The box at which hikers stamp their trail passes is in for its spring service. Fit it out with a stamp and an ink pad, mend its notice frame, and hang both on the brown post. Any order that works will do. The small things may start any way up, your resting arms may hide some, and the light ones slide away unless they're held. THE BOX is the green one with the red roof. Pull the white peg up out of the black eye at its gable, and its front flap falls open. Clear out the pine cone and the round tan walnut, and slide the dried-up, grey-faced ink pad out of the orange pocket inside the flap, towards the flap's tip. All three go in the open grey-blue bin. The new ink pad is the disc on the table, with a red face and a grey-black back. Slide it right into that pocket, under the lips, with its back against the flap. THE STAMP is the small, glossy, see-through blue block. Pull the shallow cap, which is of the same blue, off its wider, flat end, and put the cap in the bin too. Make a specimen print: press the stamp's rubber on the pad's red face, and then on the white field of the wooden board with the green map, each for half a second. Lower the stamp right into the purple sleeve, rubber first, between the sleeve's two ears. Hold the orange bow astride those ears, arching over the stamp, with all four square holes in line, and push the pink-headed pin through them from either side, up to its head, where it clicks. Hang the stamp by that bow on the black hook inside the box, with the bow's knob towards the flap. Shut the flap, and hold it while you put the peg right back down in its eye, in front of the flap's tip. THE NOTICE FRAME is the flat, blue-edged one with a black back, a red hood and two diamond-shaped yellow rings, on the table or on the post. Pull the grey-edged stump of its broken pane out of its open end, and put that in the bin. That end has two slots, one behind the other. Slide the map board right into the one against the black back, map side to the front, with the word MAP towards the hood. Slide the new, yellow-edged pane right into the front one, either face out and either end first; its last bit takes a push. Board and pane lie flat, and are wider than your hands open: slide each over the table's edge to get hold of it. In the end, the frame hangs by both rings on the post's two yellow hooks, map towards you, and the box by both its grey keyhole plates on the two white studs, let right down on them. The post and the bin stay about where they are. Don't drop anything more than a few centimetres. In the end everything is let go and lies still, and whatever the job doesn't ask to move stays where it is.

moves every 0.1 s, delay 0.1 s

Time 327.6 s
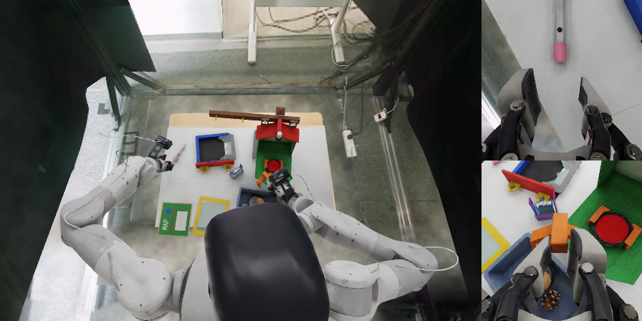C567 R524763343447544572582509556016e625725259 L416799375525584548590498456043e387694287

R461498502510496503490
R477499502506498501490
R478505502507498502490
R472508505511498503490
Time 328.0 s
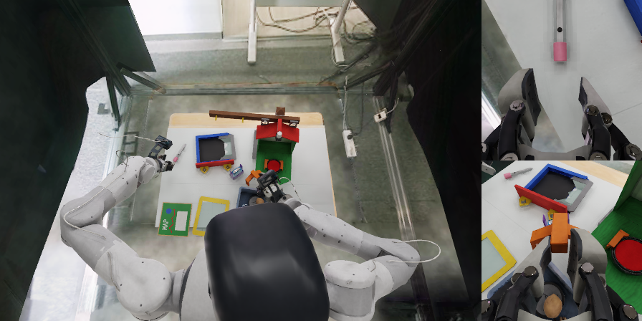C567 R513763344443534575580503560016e619734262 L416799375525584548590498456043e387694287

R470512501509497503490
R485517501506499503490e485518495
R498519502504500503490e491513490
R503520502502501502490
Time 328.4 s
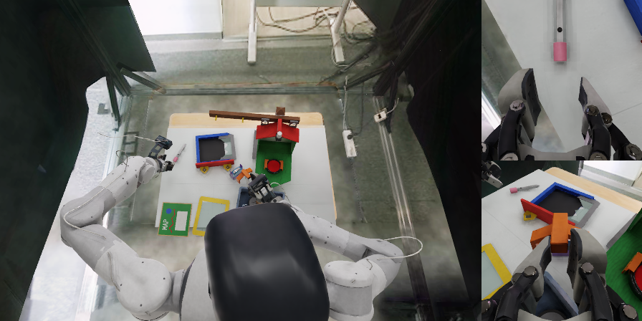C567 R505768346440521577579499562016e612741263 L416799375525584548590498456043e387694287

R503514502502501502490
R501510501502500502490
R501509501
R500507500502500501490
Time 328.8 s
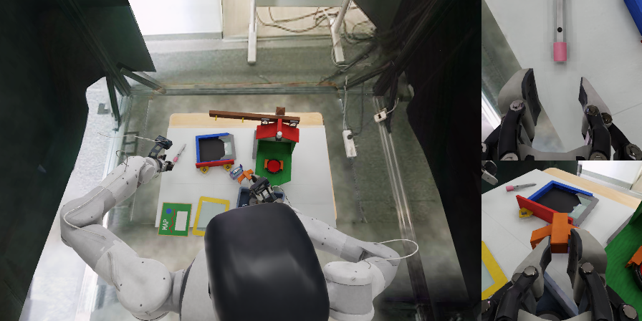C567 R506773346440518578579499561016e610743261 L416799375525584548590498456043e387694287

R500506500
R500508499501500501490
R500507500
R499505499
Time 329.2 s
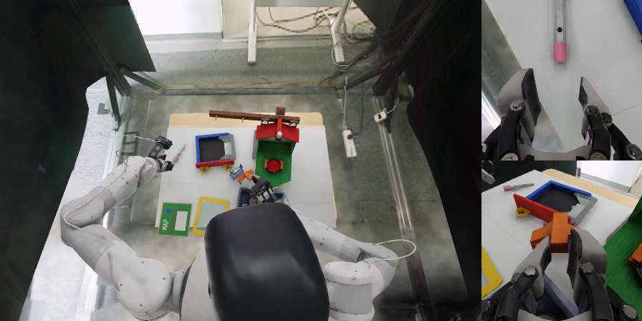C567 R506776347440515579579498561016e609744260 L416799375525584548590498456043e387694287

hold
hold
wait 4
R490500511501499501490 L504510506500500500492
R481500522 L506519511500500500492
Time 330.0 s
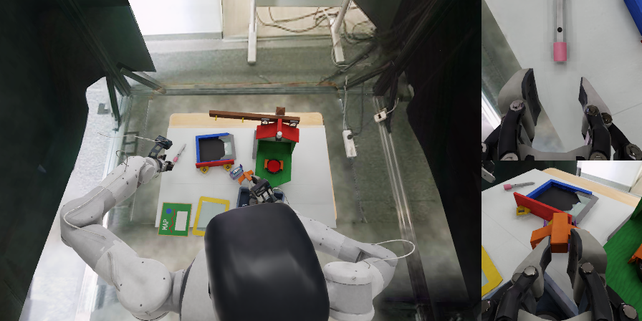C567 R506777347440515579579498561016e609744260 L416799375525584548590498456043e387694287

R485498522 L508517509500500499494
R488500519501500500490 L504513507
R488502518501499500490 L503512507
R489501516 L505511506
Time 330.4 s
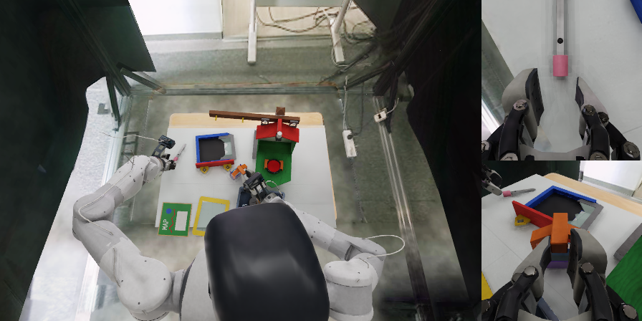C567 R500777354439513578578499562016e602748265 L418805379525584548590498456035e392698291

R492500513 L504508505
R496505507 L502504503500501500465
R499508503 L502501501500501500465
R501509501 L502500500500500500479
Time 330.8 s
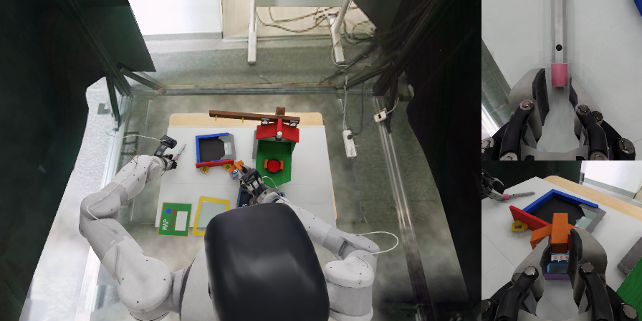C567 R496778359438513577578498563016e598749268 L419809380525584548590498456022e395701293

R500505500 L502500500500500500485
R500505500 L502500500500500500485
R500505500 L501500500500500500485
R501507500
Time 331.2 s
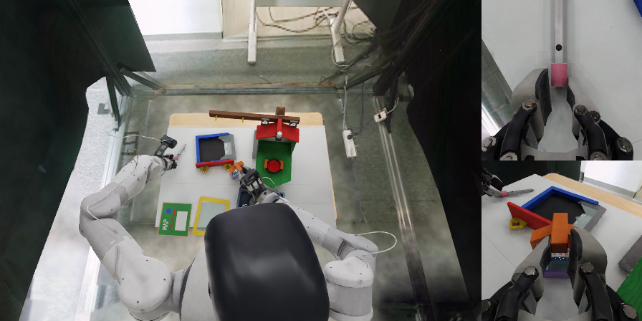C567 R496781359438513577578498563016e597750268 L419809380525584548590498456016e395701293

R501507500
R500505500
R500502500
hold
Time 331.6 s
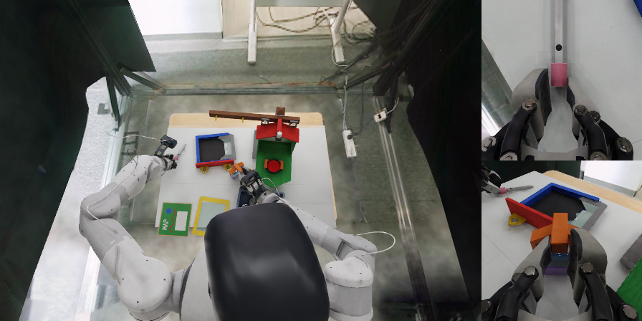C567 R496783359438513577578498563016e596750268 L419809380525584548590498456016e394700293

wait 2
L506484490500502500490
L512468481500504500490
L520471479501506499490
L527482479501507498490
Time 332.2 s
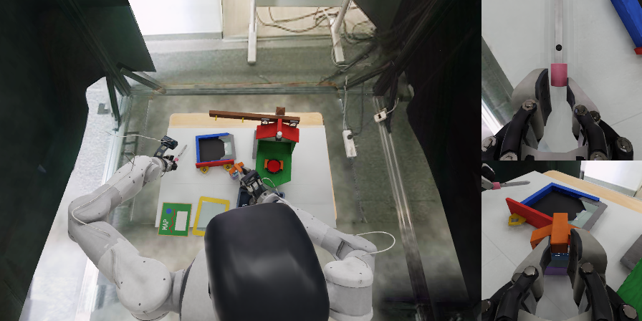C567 R496783359438513577578498563016e596750268 L422801376527584547588499453016e390695290

L528489476500507499490
L526490477501507499490
L527491477501508499490
L527492477500507499490
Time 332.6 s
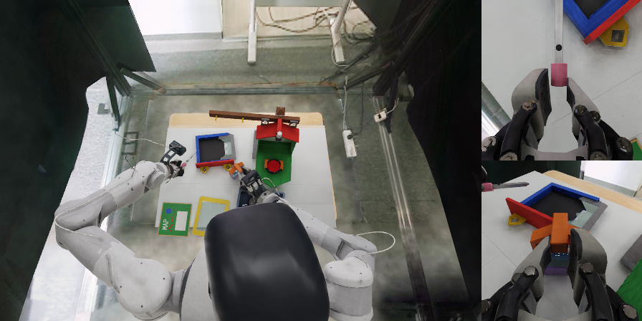C567 R496783359438513577578498563016e596750268 L433796366533583545583498444016e385691285

L527494477500507499490e494502490
L528497477501508499490e495504490
L528498477501507499490
L529499477500507499490
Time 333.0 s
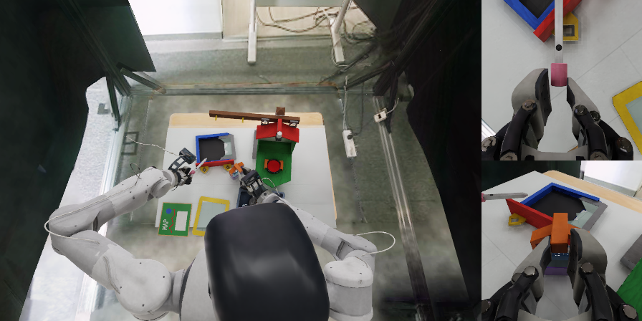C567 R496783359438513577578498563016e596750268 L444794356539582542576498435016e383691282

L528501476500507499490
L525504477500507499490
L517503484500504499490
L514503488500503500490
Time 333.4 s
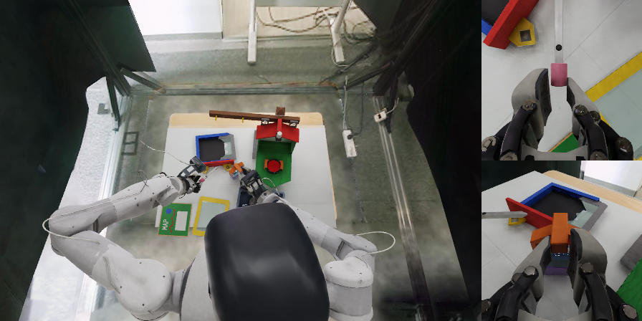C567 R496783359438513577578498563016e596750268 L454794348543581539570497428016e383692282

L514503488500504500490
L514503487500504499490
L510503490500503500490e500506498
L509502492
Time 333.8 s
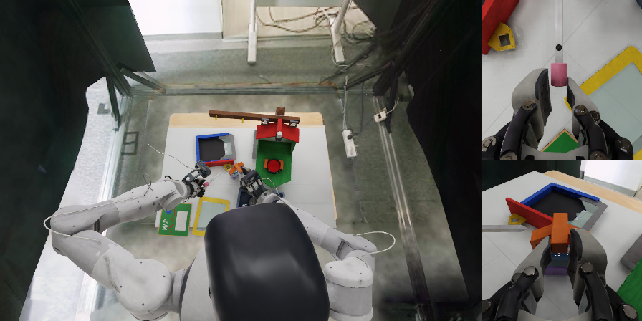C567 R496783359438513577578498563016e596750268 L459795343545581537566497425016e383692282

L508501495500501499490
L507501495501502499490
L506501495
L506501495500502500490
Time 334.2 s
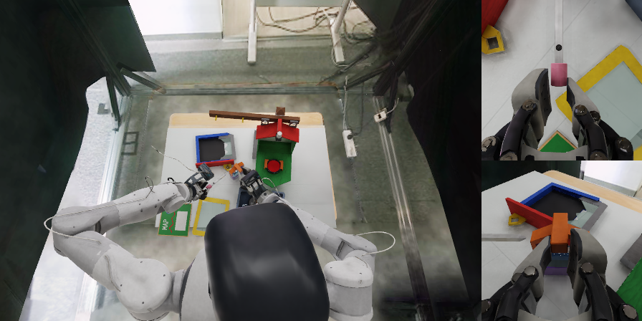C567 R496783359438513577578498563016e596750268 L462795341546581537564498424016e383694282

L506502495
L504502496
L502501497
L500501498
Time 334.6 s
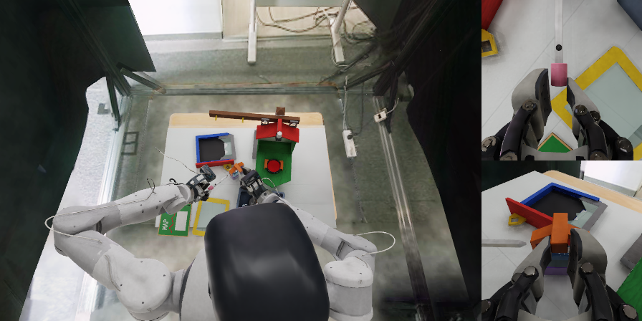C567 R496783359438513577578498563016e596750268 L463795340547581536563498423016e384694282

hold
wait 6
R500500500501500501490 L501501501
R499500501 L503501502499500499490
R499501501 L504500503
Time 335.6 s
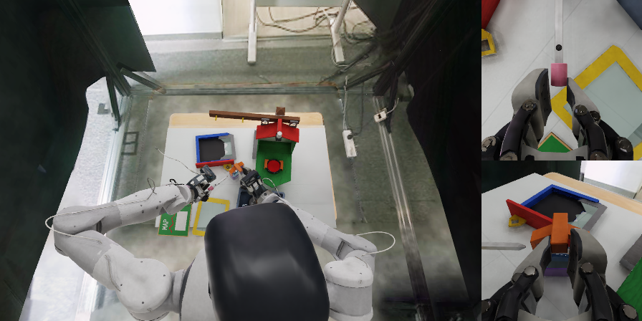C567 R496783359438512578578498563016e596750268 L464796339547581535563497423016e384694282

L505499504
L507499506
L509499508
L509498509
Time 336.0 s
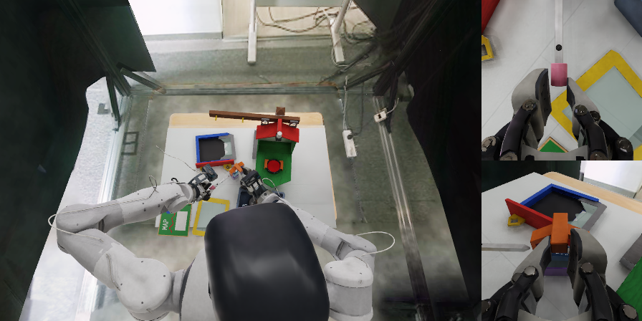C567 R496783359438512578578498563016e596750268 L466796340548581535563496422016e385695284

L509498509
L512498512
L515498513
L518498515
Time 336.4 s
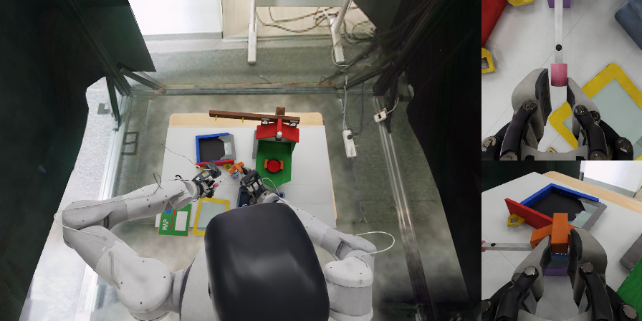C567 R496783359438512578578498562016e596750268 L469796344547581535563496423016e388696287

L518498516
L517498515
L516498514
L510498509
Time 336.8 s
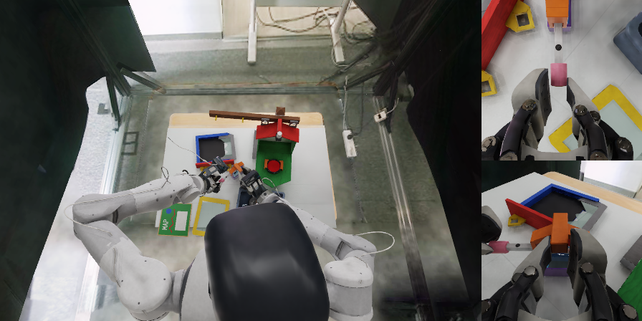C567 R496783359438512578578498563016e596750268 L476796349547581535563496423016e392698292

L508498507
L509498508
L510498509
L509498508e505506503
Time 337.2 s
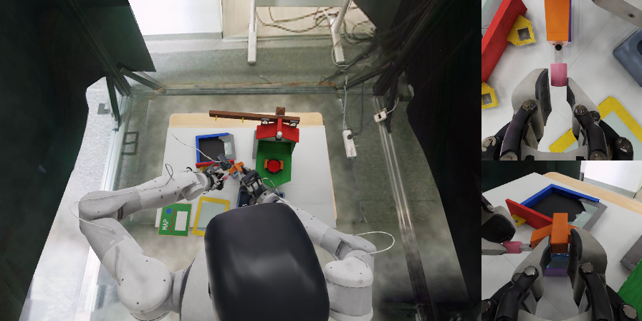C567 R496783359438512578578498563016e596750268 L479796352547581535563496423016e395699294

L508498506e504506502
L506498504
L505498504
L506498505
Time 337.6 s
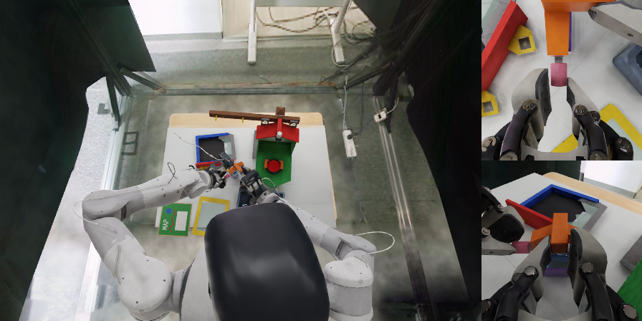C567 R496783359438512578578498563016e596750268 L481796354547581535563496423016e397701295

L507498505
L507499505
L504499503
L503498502
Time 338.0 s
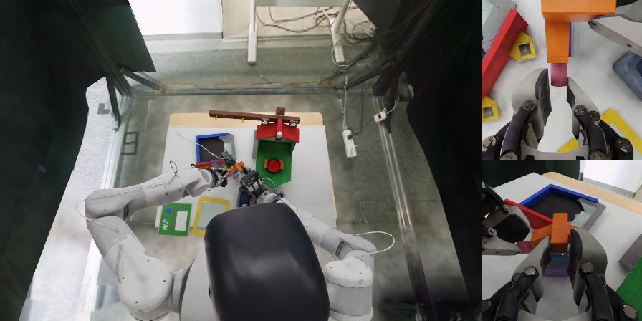C567 R497783359438512578578498562016e596750268 L483796355547581535563496423016e398701296

R499500498 L503498502
R499500498 L503498501
R499500498 L502498501
R499500498 L502498501
R499500498 L502498502
R499500498 L502498502
L502498502
L502498502
L502498502500500499521
L502498502500500499521
L502498502500500500517
R503502503 L502498501
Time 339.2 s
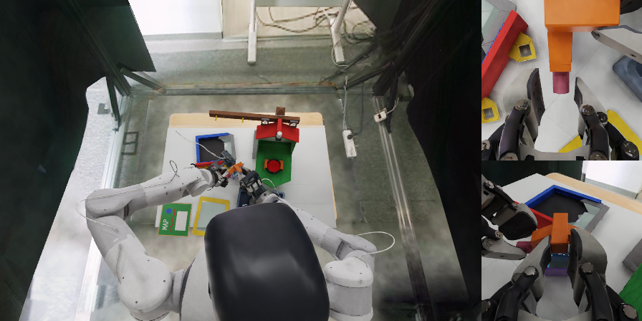C567 R496783358437511577577499563016e596750268 L483796355548581535563496422033e398701296

R503501503 L502498501
R502501503 L502498501
R502501503 L502498501
R502500502 L498484498
R502500502 L493471494500499499500
R502500502 L490464494501498499500
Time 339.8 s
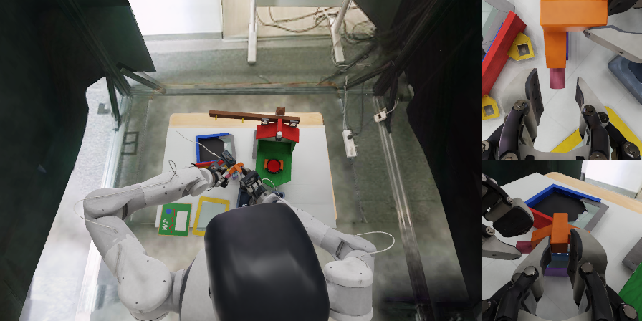C567 R496783358438512577578498563016e596750268 L483792354547581534563496423036e397700296

R502500502 L494478496
R502485502 L506470504501495500500
R502470502 L513457509501490500500
R511458505502503501490 L521444514503490499505e503494505
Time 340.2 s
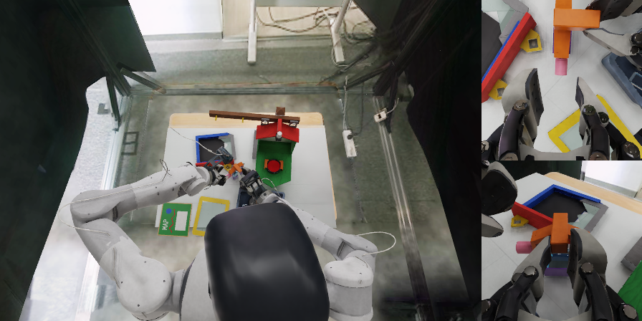C567 R496780358438513577578498563016e597749268 L482780354544581537569496427036e393695294

R520456506502505501490 L522445514502490499505e507496508
R530459507502508501490 L524446513502490498505
R536458508502510501490 L523446514503490499500
R533471506501511500490 L520453512503492499500
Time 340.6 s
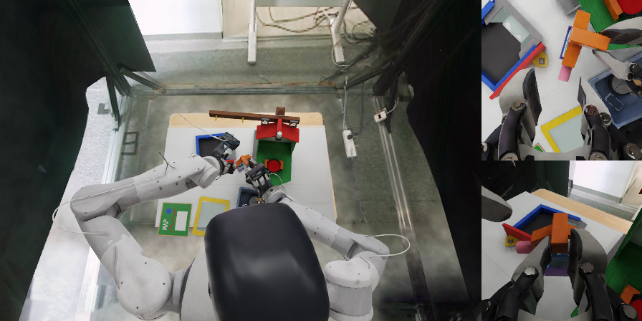C567 R505763360445510583583498555016e604746267 L490759359537581546580497440041e397691298

R526481505502511501490e505502488 L518460510502494499500
R523488504501511501490e501505488 L514465509501493500500
R515493503500508500490 L509477507501496500500e509498507
R512495502501507500490 L509477507501496499500e509499507
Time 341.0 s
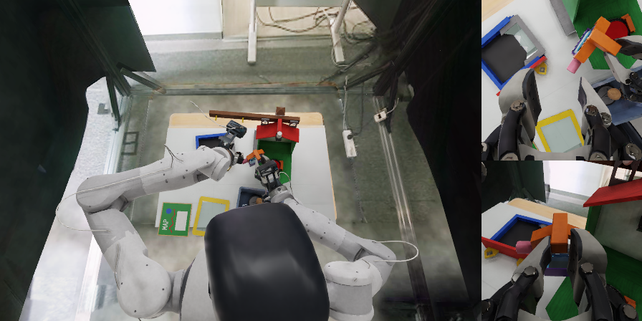C567 R515756362459508591591497542016e607745263 L496744362533579551586498448042e403686303

R516499503501510500490 L511473507501493499500
R516499503501511501490 L515466509502493499500
R509498502500507501490 L510477506501496500500
R512500502500510501490 L503490504
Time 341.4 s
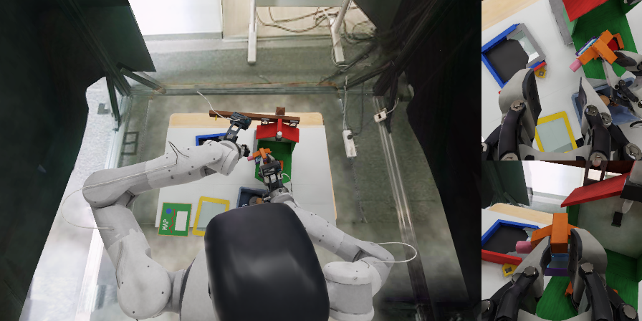C567 R521755362471507595596497530016e606747261 L500734365529579554590498456042e408684306

R519502504501515500490e481517486
R511505502500509500490e483516483
R513508502499510501490
R516506503500512500490
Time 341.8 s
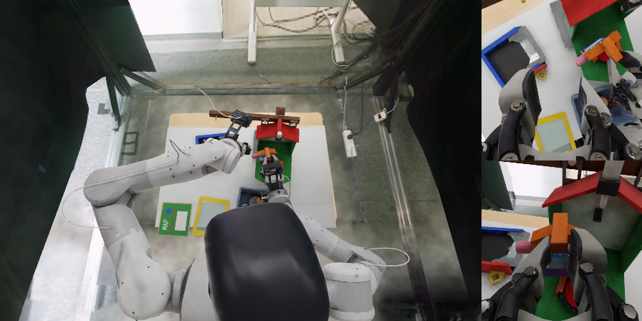C567 R526755363486505599599497514016e600751257 L501732365528579555590498456042e409683307

R512506502500511501490e480513487
R506505501499506500490e482512484 Le499506499
R507506501498505501490 Le499506499
R510503503500506501490
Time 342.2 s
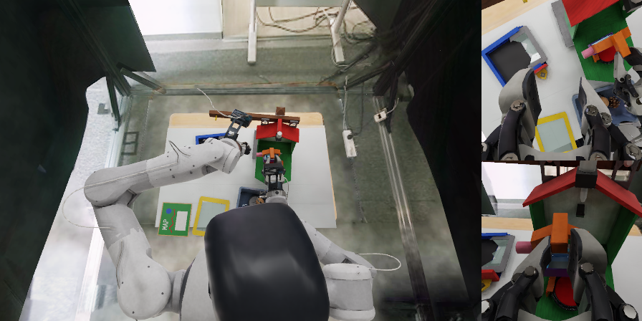C567 R529756364498505600600498502016e593756253 L500732366528579555590499457042e409683307

R509503502500506500490e483509487
R508503502500506500490e479510484
R509507501499507501490
R509506502500507500490
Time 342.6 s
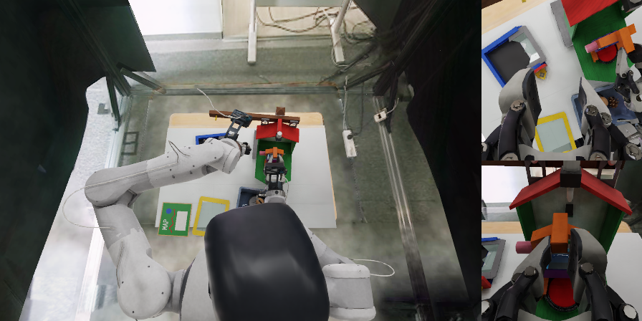C567 R532756364505504600600498495016e588758250 L501732366528579555590498457042e409684307

R505503502500504500490e484506488
R502501501e487505488
R504504500
R503502500
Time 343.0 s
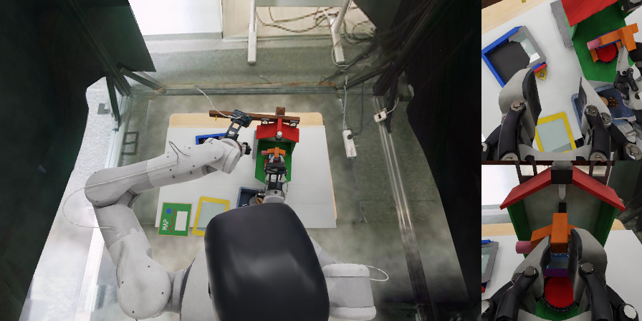C567 R533758365511504599599498489016e583760247 L501732366528579555590498456042e409684307

hold
hold
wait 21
R501501514
R502502528500499501490
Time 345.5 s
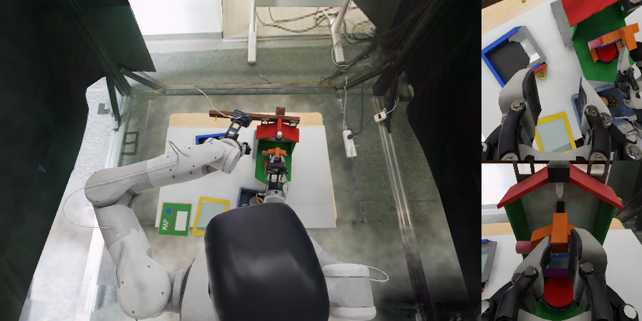C567 R534758365511505599599498489016e582760247 L501732366528579555590498456042e409684307

R503499532e478504509
R503498528e476504505
R504501523
R504500521
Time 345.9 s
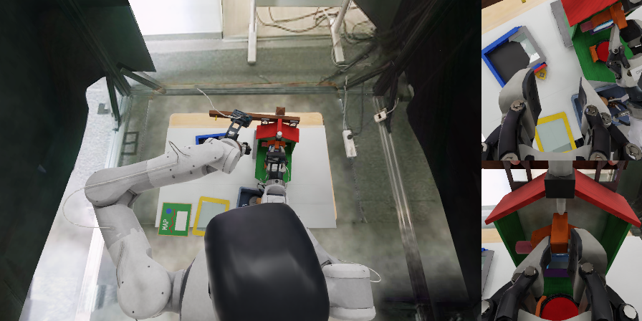C567 R535759376509505599600499491016e576761251 L501732366528579555590498456042e409684307

R501497513
R500498511e488501502
R500499511e487501502
R502500510
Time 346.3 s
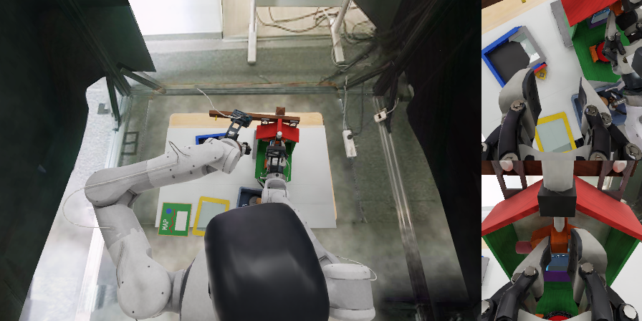C567 R535759382510505599600499491016e573761254 L501732366528579555590498456042e409684307

R501498509
R499497506
R500498503
R499498501
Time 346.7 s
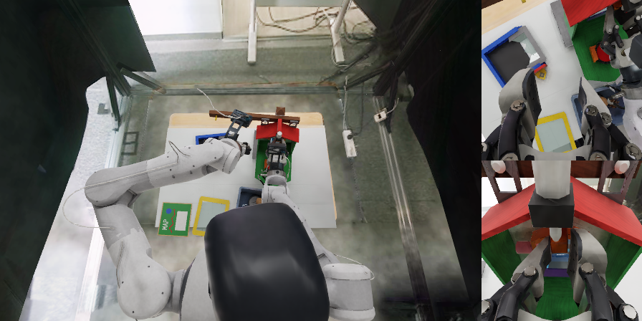C567 R536759385510505599599499490016e571761256 L501732366528579555590498456042e409684307

R499500501
R499503501
R499505500
R499505500
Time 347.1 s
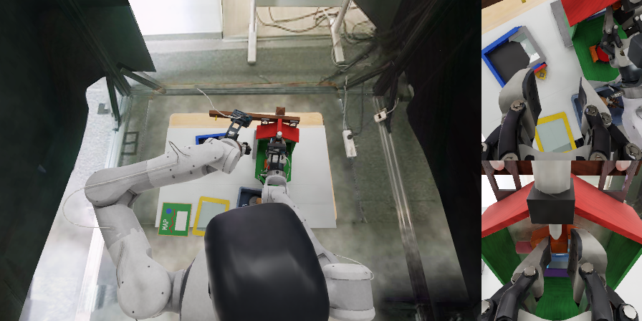C567 R536760385510505599599499490016e571761256 L501732366528579555590498456042e409684307

R499503500
Re495501497
Re495501497
hold
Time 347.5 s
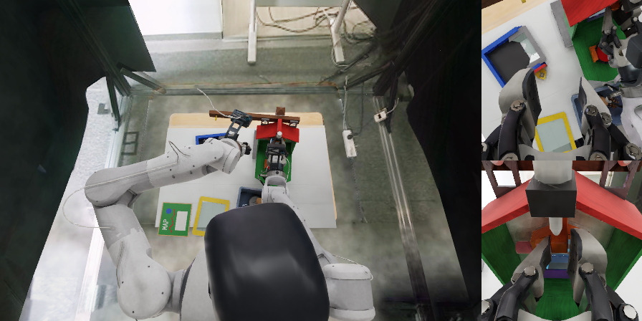C567 R536761385510504599600499490016e570761255 L501732366528579555590498456042e409684307

hold
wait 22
R500500500500500500515 L515501504
R500500500500500500515 L529502508
R500500500500500500512 L535502509
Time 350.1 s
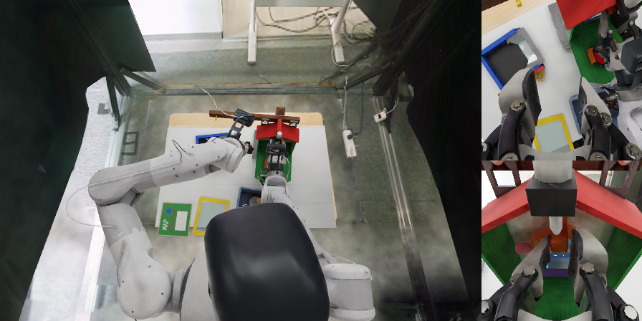C567 R536761385510504599599499490018e569762255 L503732366528579555590498457042e411684308

L519501506
R499499487 L520500507
R499499474 L528501510e528507509
R497500468 L535502510e535509510
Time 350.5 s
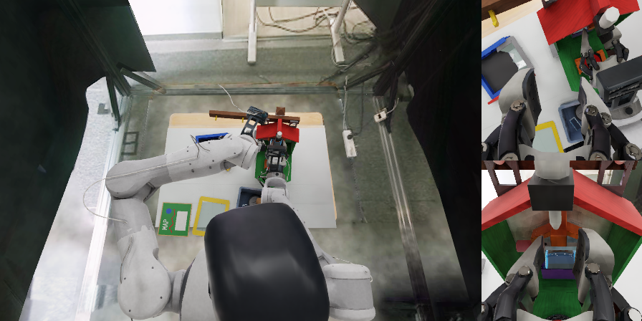C567 R536761383511504599599499489030e570762253 L514733369528579555590498457042e421684312

R498500480 L521502505
R499498482500498498506e502501481 L520501506
R501495477501498496506e506500476 L528501509
R502496472501498497500 L535501510
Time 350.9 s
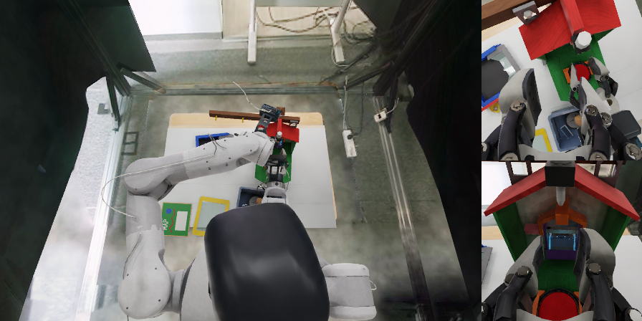C567 R534760374509504600600498491032e571762245 L525734372528579555590498457042e432687315

R501497483 L520500507
R503495493502495492512 L505500503
R507491496504492486512 L499500502e500506500
R509494497504491484512 Le500507499
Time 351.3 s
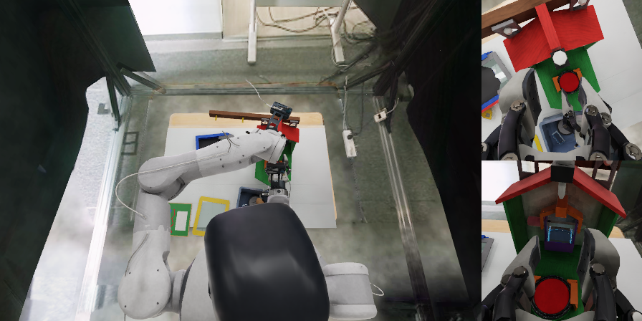C567 R535759366505501600599491495040e576761239 L534734374528579555590498456042e442687316

R509497498504491484507
R510500499504491483508
R510500498505491483505
R510501498505491484506e525489500
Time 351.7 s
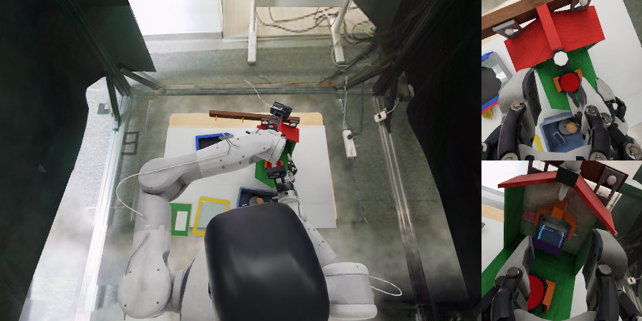C567 R538758365491497600594468508053e590758239 L534734374528579555590498456042e442688316

R509502499504491484500e524488500
R510503499504492484505
R510503499505492483500
R510503499505491483505
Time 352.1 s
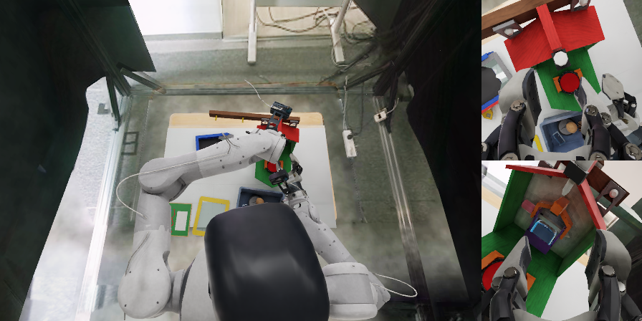C567 R542760364475495597580443518060e602752239 L534734374528579555590498456042e442689316

R510503500504491483500
R511503500504491483500 Le500507499
R510503500505491484500 Le500507499
R510504500505491484505
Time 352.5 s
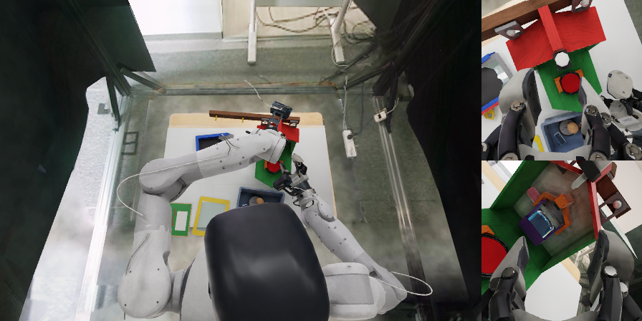C567 R545762363461498592561425524064e611745241 L534734374528579555590499456042e442689316

R510505500504491483505
R510505499504492483506
R509506499505491484500
R508508499504491484506
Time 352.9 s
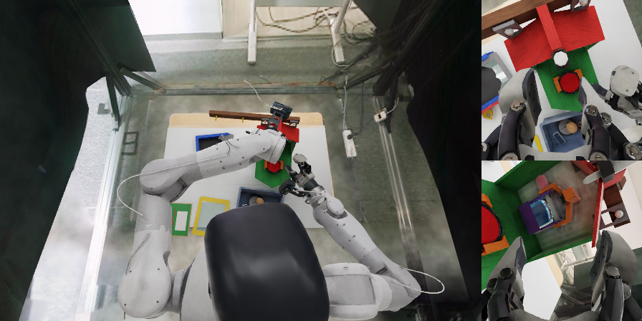C567 R549764362449503586538411526070e618738244 L534734374528579555590498456042e442690316

R510510500504492483500
R509510499504491484507
R510513499504491484505 Le500507499
R510518500504491483510 Le500507499
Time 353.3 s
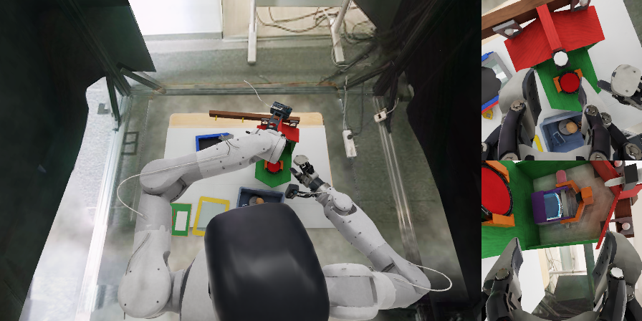C567 R553768361440512579512404524078e622733246 L534734374528579555590499456042e442690316

R510522499504491484508
R508522500503494488518
R506520501502497493514
R503516500501497496508
